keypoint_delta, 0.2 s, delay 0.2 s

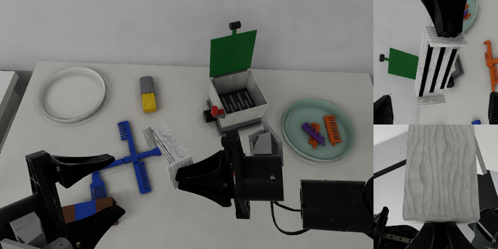R 1 389 141, -96 28 10, 22 88 -41, 13. L -103 367 121, 71 42 57, 9 74 -66, 73. Camera 688, 0 86 51, 100 0 0

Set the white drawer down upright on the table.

R487477468499486494488458495 L501500499497506499499499504
